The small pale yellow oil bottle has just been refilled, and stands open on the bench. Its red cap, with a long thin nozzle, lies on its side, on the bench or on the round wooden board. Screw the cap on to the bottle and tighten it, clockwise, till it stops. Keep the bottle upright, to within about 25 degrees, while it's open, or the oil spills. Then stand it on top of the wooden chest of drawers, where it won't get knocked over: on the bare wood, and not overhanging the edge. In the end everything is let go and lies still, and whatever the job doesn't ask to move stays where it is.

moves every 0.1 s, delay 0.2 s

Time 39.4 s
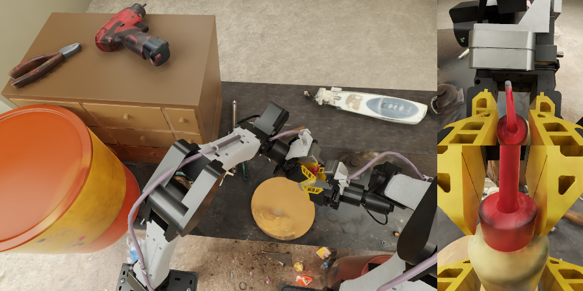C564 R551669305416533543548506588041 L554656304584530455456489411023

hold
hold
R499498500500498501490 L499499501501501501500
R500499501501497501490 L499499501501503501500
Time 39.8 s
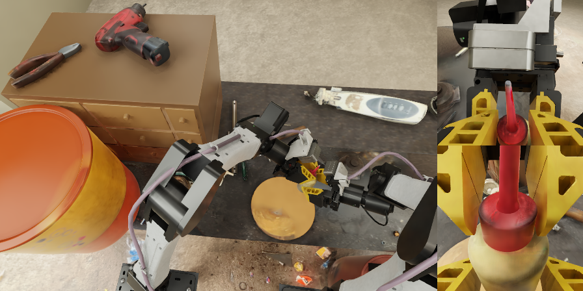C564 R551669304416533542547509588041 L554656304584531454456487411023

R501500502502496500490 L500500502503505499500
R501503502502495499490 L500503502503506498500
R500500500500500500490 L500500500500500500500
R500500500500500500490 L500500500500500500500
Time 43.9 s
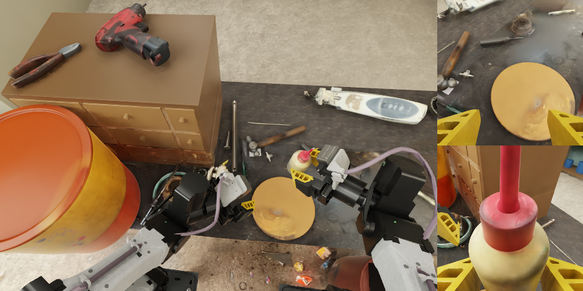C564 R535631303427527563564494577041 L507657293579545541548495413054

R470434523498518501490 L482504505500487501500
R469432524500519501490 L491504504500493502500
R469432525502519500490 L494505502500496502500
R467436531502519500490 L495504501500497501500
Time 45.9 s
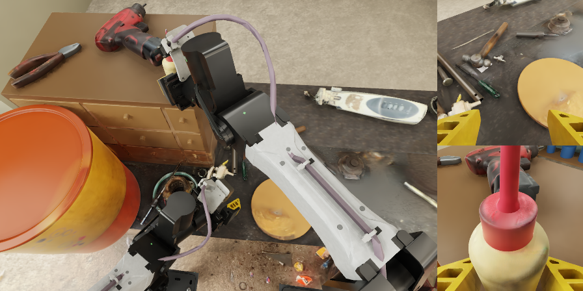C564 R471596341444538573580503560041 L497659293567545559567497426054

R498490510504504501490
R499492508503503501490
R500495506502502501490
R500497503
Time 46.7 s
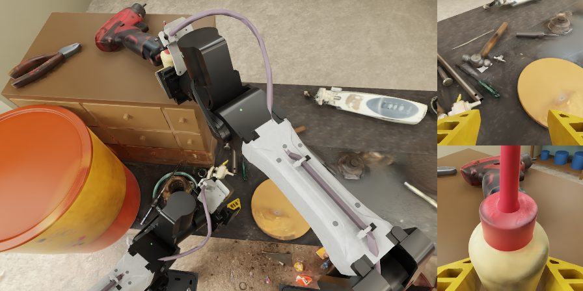C564 R471593344446535577582501557041 L497659293567545559567497426054

R500503500
R500506500
R500509499
R501515498
R501521498497500498490
R502523497497500497490
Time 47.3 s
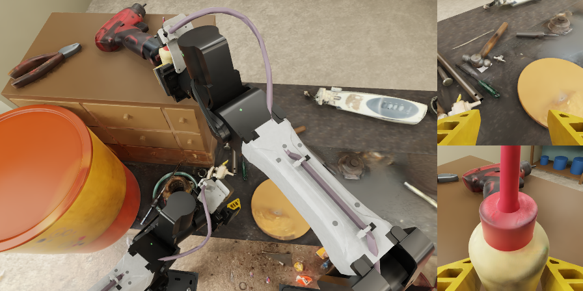C564 R470591345445532577582502557041 L497659293567545559567497426054

R502523497497500497490
R502521496497500498490
R502519496497500498490
R503519495497500498490
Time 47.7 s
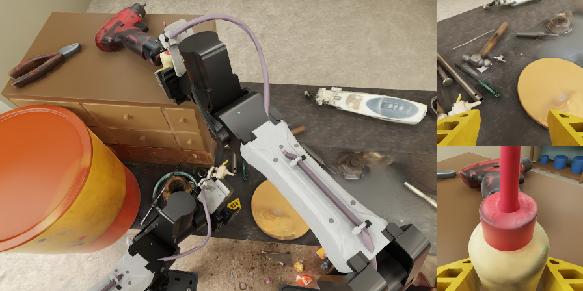C564 R470594345445532577582501557041 L497659293567545559567497426054

R503518495
R503518495
R503516494
R504518494
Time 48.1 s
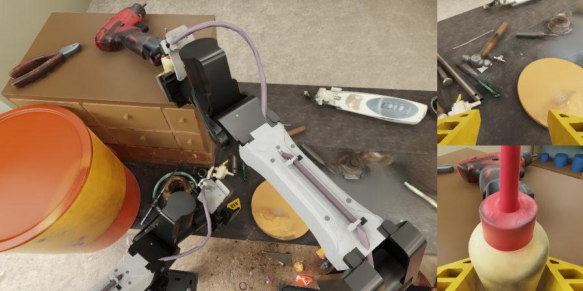C564 R470597345446533577582502557041 L497659293567545559567497426054

R504519493497499498490
R505522492496499497490
R505525492496499497490
R505526492495499496490
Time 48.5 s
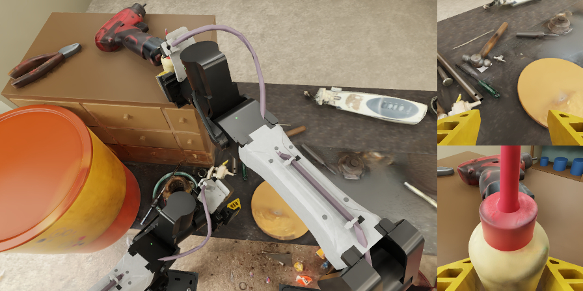C564 R469598346445530578582502557041 L497659293567545559567497426054

R500500500500500500490
hold
hold
R500502499
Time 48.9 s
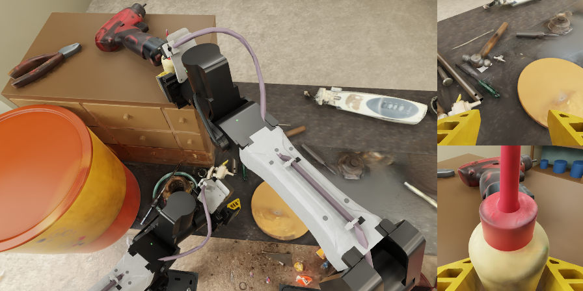C564 R469597346445528578582502557041 L497659293567545559567497426054

R501503499
R501503499
R500502499499500500523
R500502499500500500523
R500502499500500500514
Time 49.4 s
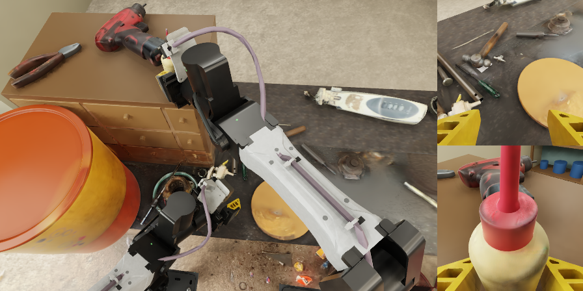C564 R469597346445528578582502557045 L497659293567545559567497426054

R500502499
R500502499
hold
R505500493
R510499485
R518496473
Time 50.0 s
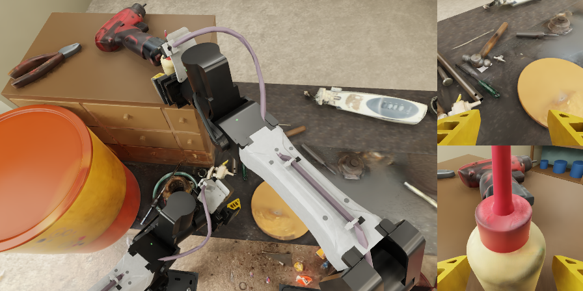C564 R469597346445528578582502557063 L497659293567545559567497426054

R525486464
R520480470
R520479471
R519488473
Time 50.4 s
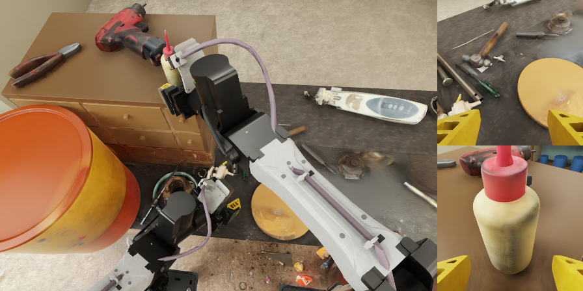C564 R474598339445530578582502557063 L497659293567545559567497426054

R519495473
R517493475
R513495482
R511496484
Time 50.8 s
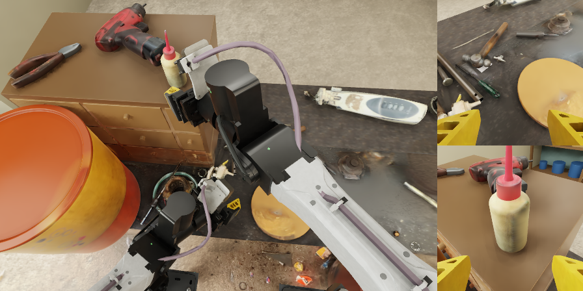C564 R479592332445528579582502557063 L497659293567545559567497426054

R510499486
R510500486
R509499487
R509498487
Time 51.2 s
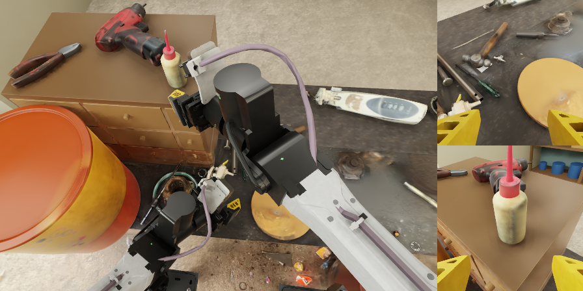C564 R482590328445528579582502557063 L497659293567545559567497426054

R509499488
R509500488
R508500489
R506502491
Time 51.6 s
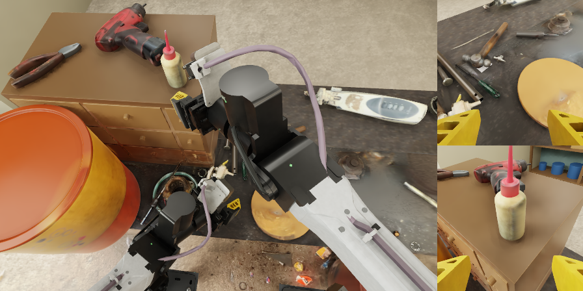C564 R483588326445527579582502557063 L497659293567545559567497426054

R505503493
R504505494
R504505494
R504505494
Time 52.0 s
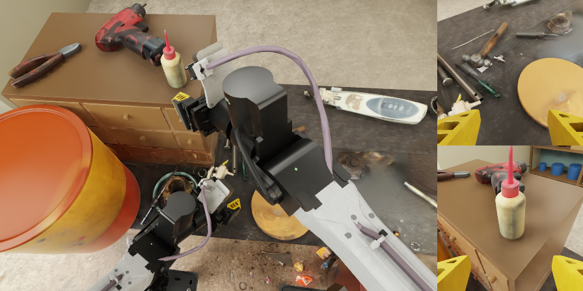C564 R484587325445527579582502557063 L497659293567545559567497426054

R504504494
R503502496
R502500498
hold
hold
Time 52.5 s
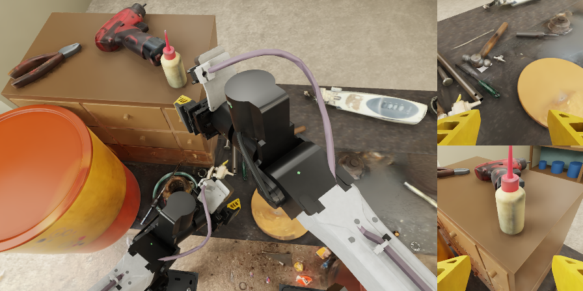C564 R485588323445528579582502557063 L497659293567545559567497426054

hold
hold
hold
hold
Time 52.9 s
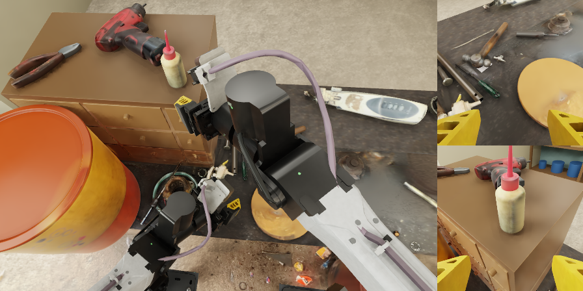C564 R485588323445528578582502557063 L497659293567545559567497426054

hold
hold
hold
hold
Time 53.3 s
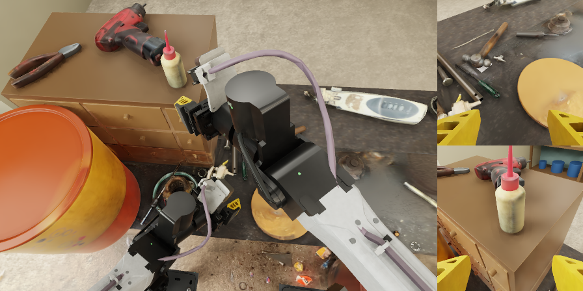C564 R485588323445528578582502557063 L497659293567545559567497426054

hold
hold
hold
hold
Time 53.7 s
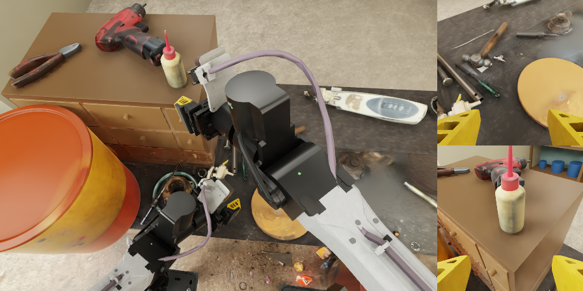C564 R485589323445528578582502557063 L497659293567545559567497426054

hold
hold
hold
hold
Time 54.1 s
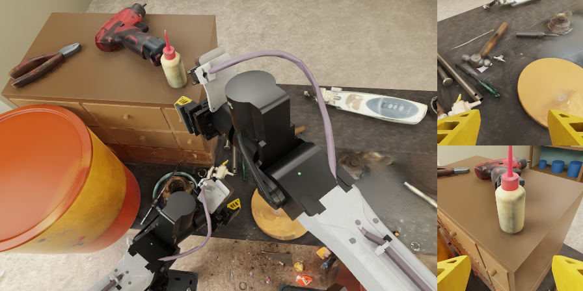C564 R485589323445528578582502557063 L497659293567545559567497426054

done
